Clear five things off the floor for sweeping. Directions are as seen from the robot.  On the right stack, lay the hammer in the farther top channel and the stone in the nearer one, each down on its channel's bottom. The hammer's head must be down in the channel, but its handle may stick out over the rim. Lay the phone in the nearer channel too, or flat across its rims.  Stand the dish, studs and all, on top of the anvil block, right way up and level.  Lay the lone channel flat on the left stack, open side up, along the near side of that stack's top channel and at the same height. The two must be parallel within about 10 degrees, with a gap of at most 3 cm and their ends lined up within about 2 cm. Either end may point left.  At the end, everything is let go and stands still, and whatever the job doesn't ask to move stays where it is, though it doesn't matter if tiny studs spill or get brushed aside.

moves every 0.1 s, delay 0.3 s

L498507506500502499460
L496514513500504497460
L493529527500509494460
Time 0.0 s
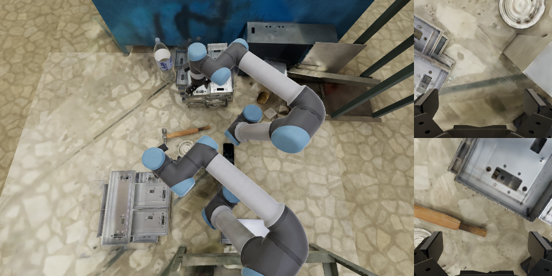C573 R489716383499600500585501553085 L458718274504600499585497553085

L491540536500512492464
L489553546501516491480
L487558549501517492490
L488562552502518493500
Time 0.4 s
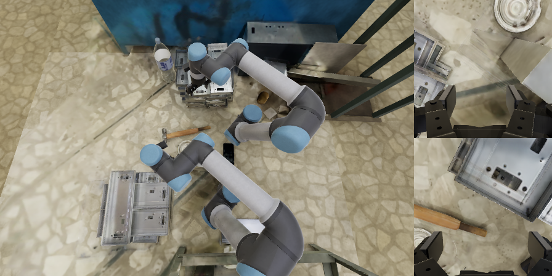C573 R489716383499600500585501553085 L455725282509600499589492545042

L489563551503518494500
L492566549504517495500
L493568546504516496500
L498567536503513497500
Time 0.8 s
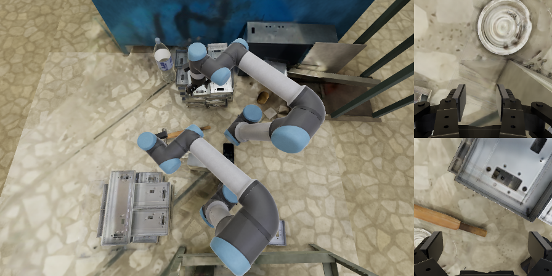C573 R489716383499600500585501553085 L450746301517599500596484525032

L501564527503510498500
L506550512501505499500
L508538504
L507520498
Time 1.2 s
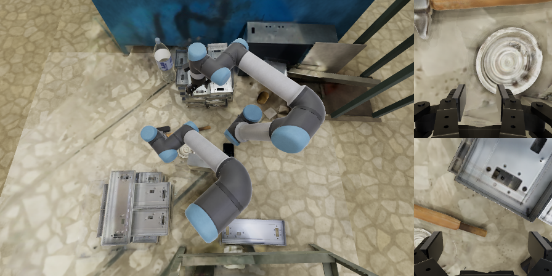C573 R489716383499600500585501553085 L447768315520598502598480507032

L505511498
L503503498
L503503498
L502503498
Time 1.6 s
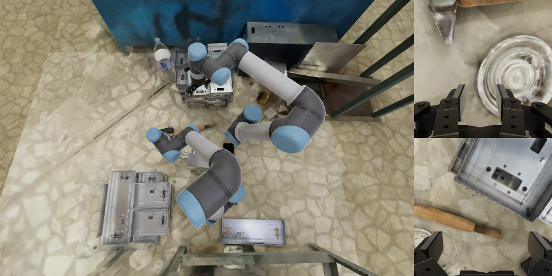C573 R489716383499600500585501553085 L449777317520598502598480506032

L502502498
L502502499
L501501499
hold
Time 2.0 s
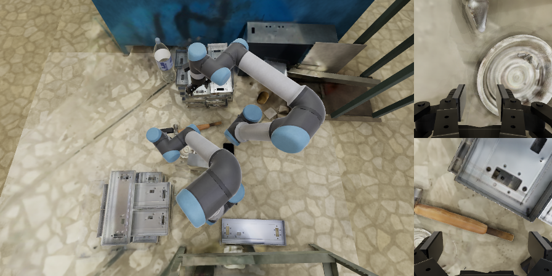C573 R489716383499600500585501553085 L449778316520598502598480506032

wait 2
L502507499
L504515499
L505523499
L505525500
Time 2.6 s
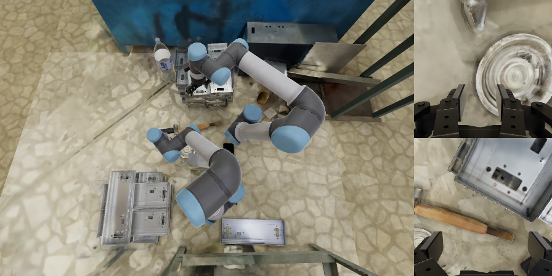C573 R489716383499600500585501553085 L449778316520598501598479506032

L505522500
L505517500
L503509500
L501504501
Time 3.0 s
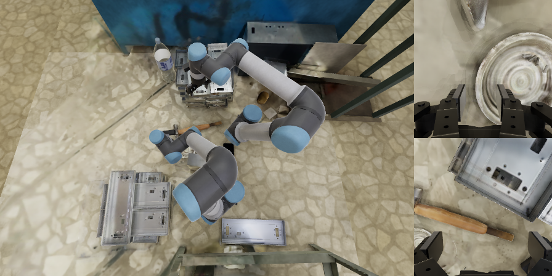C573 R489716383499600500585501553085 L451787316520598501598480506032

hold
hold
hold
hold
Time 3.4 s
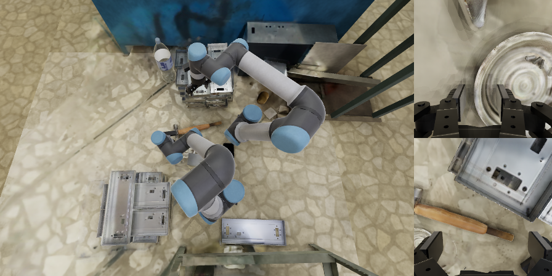C573 R489716383499600500585501553085 L452789316521598501598479506032

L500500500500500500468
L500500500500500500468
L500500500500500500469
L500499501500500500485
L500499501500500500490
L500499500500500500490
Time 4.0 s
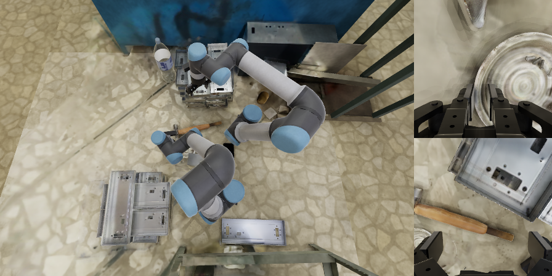C573 R489716383499600500585501553085 L452789316521598501598479506011

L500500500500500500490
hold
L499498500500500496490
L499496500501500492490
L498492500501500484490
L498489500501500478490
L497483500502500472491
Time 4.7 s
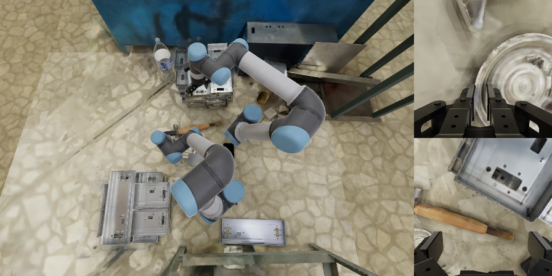C573 R489716383499600500585501553085 L452788316525597501597475506010

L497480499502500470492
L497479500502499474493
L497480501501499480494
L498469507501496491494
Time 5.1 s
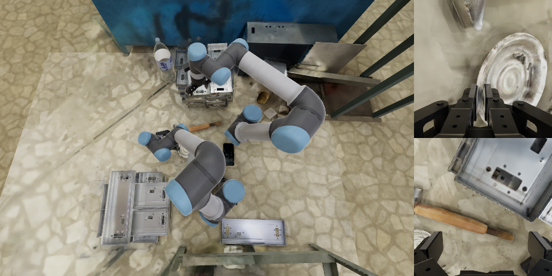C573 R489716383499600500585501553085 L451783316554584503584446505006

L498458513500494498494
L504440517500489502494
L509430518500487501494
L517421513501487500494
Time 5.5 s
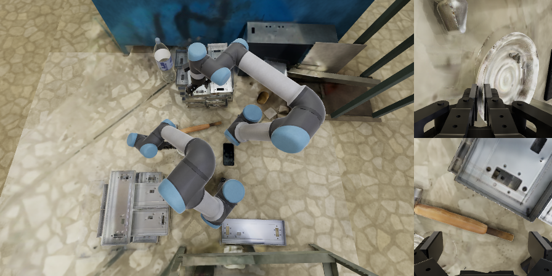C573 R489716383499600500585501553085 L451772318567574506574433507006

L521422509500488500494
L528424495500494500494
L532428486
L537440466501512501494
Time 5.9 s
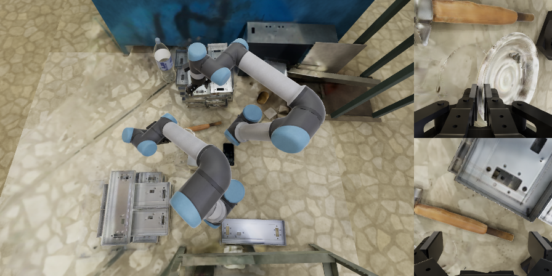C573 R489716383499600500585501553085 L456747323565574516572433518006

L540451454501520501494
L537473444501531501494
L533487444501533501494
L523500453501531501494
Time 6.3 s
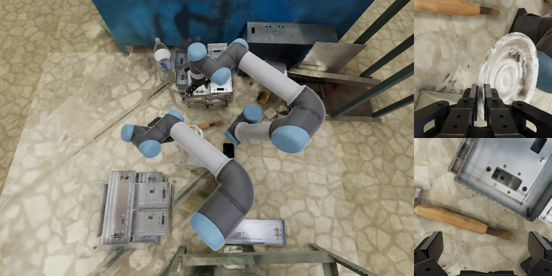C573 R489716383499600500585501553085 L469725313566574510573433512006

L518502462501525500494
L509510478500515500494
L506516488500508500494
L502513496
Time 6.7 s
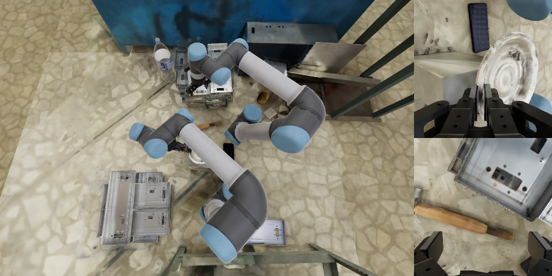C573 R489716383499600500585501553085 L478722296565575486573434484006

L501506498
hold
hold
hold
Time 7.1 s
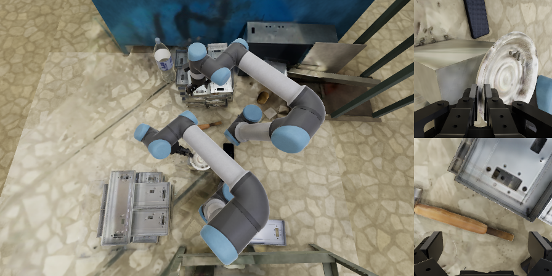C573 R489716383499600500585501553085 L479726293564575481572434479006

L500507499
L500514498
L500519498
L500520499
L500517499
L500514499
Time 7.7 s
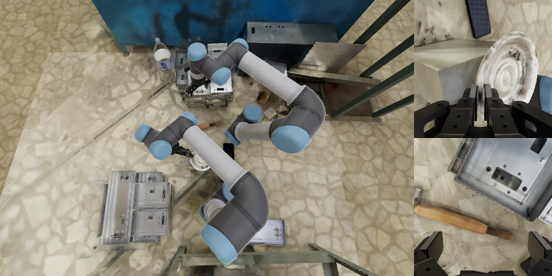C573 R489716383499600500585501553085 L479729293563575481572434479006

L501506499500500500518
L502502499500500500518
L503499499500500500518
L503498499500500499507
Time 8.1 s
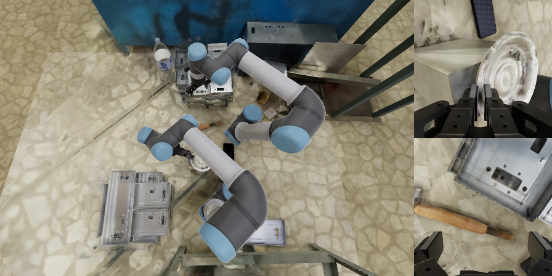C573 R489716383499600500585501553085 L479734293563575481572434479006

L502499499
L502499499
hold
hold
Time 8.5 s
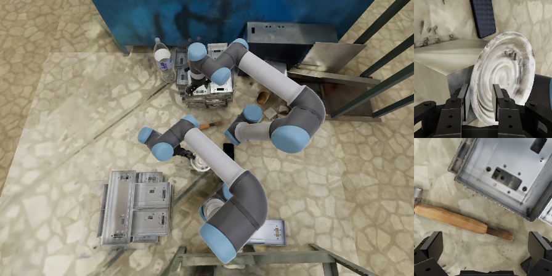C573 R489716383499600500585501553085 L480734292564575481572434478024

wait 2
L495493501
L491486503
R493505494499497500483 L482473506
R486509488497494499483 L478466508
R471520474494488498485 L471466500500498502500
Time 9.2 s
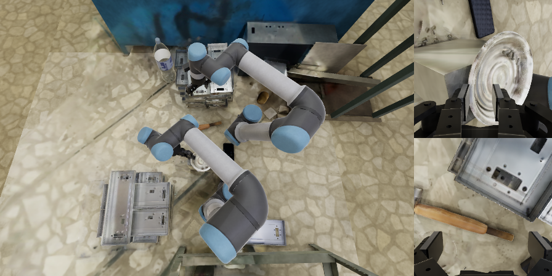C573 R489716383499600500585501553085 L479732293564575481571433478024

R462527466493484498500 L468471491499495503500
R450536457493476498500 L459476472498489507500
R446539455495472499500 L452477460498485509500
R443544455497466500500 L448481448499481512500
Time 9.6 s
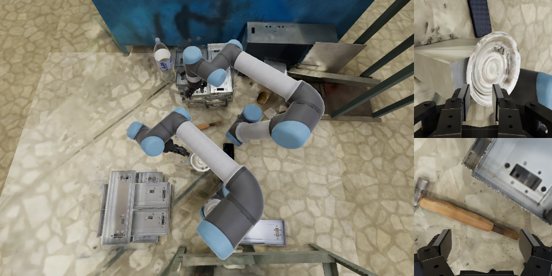C573 R481722376501600494578503563068 L470721293563576483573435480024

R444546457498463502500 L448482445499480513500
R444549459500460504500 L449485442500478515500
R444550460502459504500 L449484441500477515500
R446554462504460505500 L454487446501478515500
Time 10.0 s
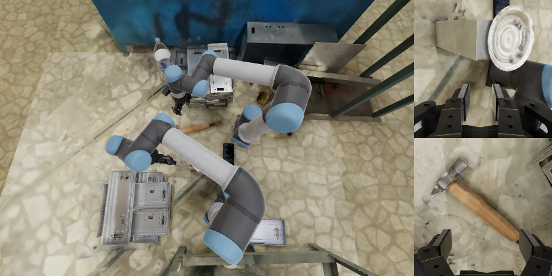C573 R462737360505599490548506588068 L453714277555583494583444498024

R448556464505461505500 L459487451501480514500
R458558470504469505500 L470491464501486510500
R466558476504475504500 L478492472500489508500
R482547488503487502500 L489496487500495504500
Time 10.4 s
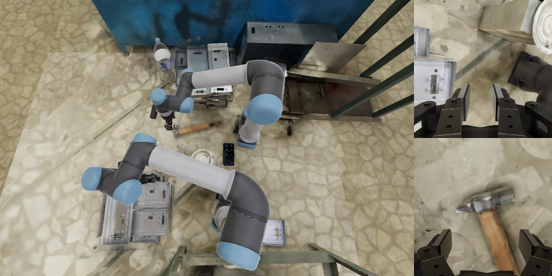C573 R443757346503600496499504600068 L437709257539592507589460521024

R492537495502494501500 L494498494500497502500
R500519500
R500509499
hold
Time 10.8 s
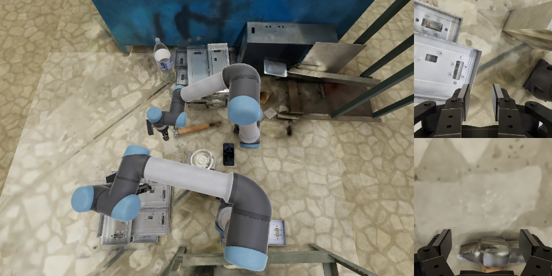C573 R435774340500600500478500597068 L432707250532594511589466529024

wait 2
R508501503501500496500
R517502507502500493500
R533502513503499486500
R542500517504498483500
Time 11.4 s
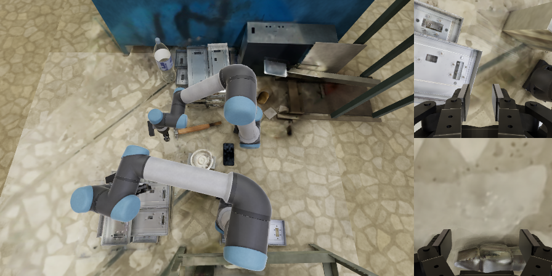C573 R435776340501600501478500597068 L431707250533594511589466530024

R540498516503498484500
R531496513503499488500
R515497507501500494500
R506497504
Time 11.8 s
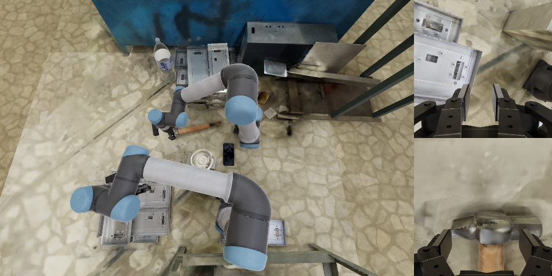C573 R449778345520598505476500597068 L431707250533594511589466530024

R499498502
R499498502
R499498502
R499498502
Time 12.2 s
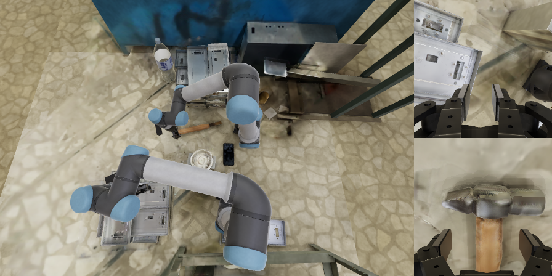C573 R453777347526597506476501597068 L431707250533594511589466530024

R499498501
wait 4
R504507502
R507515505
R510525505
R510530504501501500500
R508527502
R506521502
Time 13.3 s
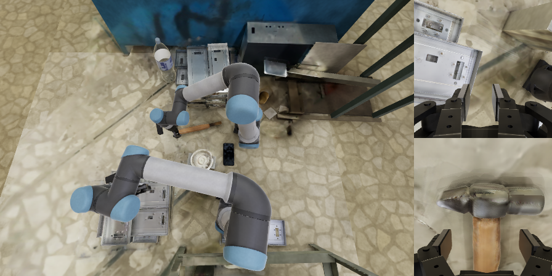C573 R454780348525597506476500597068 L431707250533594511589466530024

R504512501
R503507501
R502504500
R502503500
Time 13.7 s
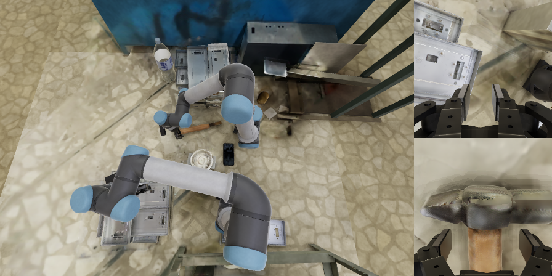C573 R456787349524597506477499597068 L431707250533594511589466530024

R502503500
R502503500
R501502500
hold
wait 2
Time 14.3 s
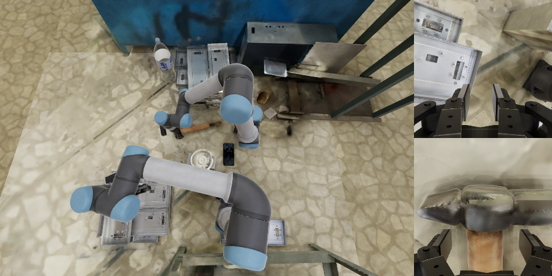C573 R456788349525597506477500597068 L431707250533594511589466530024

R501501500499500500460
R502501500499500500460
R501501500500500500460
R500499499500500500460
R499499499500500500463
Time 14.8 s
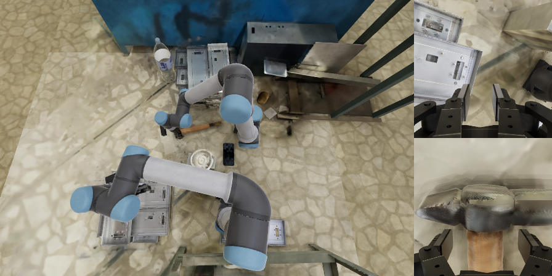C573 R457789349525597506477500597059 L431707250533594511589466530024

R499497499500500500466
R498497499500500501466
R499497499500500501466
R498497499
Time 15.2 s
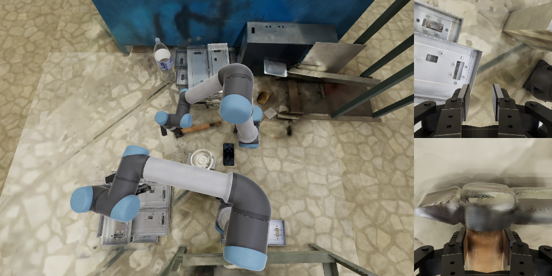C573 R457789349526596506477500597034 L431707250533594511589466530024

R498497499
R498497500
R499498500
R499498500
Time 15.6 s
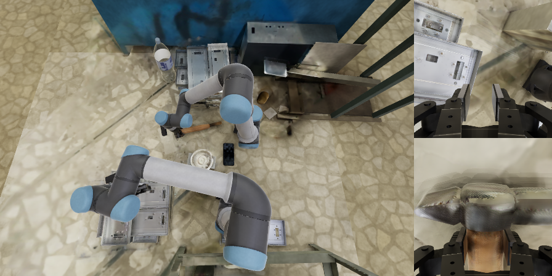C573 R457789349526596506477500597034 L431707250533594511589466530024

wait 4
R500491500
R500482500
R500465504500497500490
R501454509500495501490
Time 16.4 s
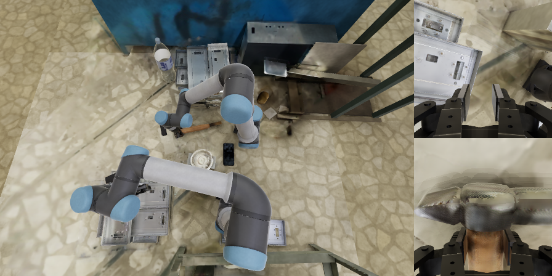C573 R457788349525597506477500597034 L431707250533594511589466530024

R503438519499492503490
R505431526498492504490
R505424530498497505490
R505423529499504504490
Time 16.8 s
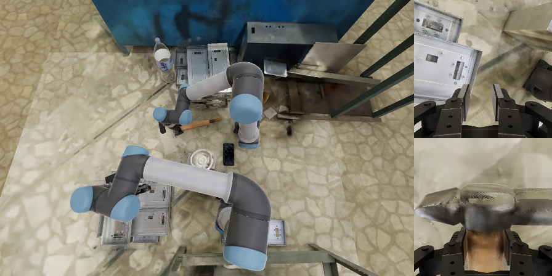C573 R458775350524597507473500596034 L431707250533594511589466530024

R509422526504515501490
R512422524508521497490
R516426524509504492490
R517430526507482488490
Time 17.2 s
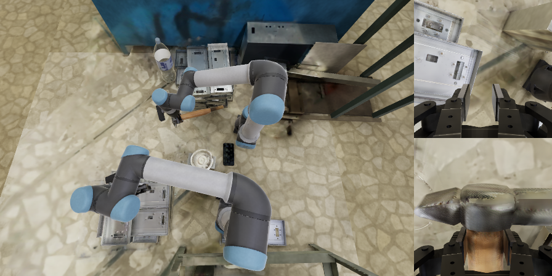C573 R460745361519598505473500596034 L431707250533594511589466530024

R520439530500467490490
R520445532495468495490
R521463536492470501490
R521477538493470504490
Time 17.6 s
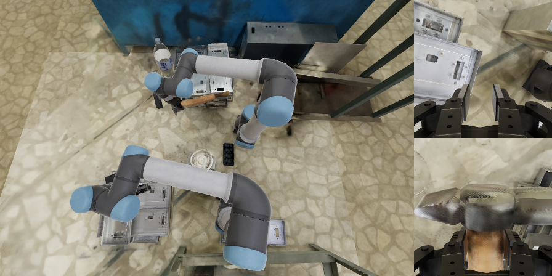C573 R465723369528595515469494595034 L431707250532594511589466530024

R521496539496471504490
R521503538498470503490
R520510536499470501490
R520512535499469501490
